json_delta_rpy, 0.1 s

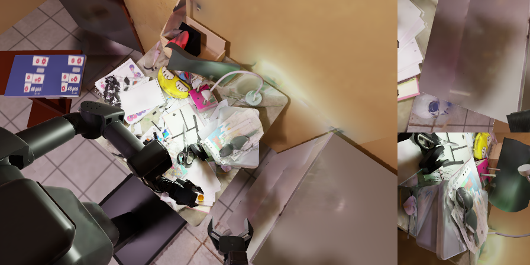R 330 -304 172, 67 61 -42, 67 -74 0, 107. L 287 -188 76, 24 -66 -71, -94 -35 0, 42. Camera 323 -159 892, 19 19 -96, 70 -71 0

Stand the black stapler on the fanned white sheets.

{"left": {"position": {"x": -1.2, "y": 2.1, "z": 4.6}}}
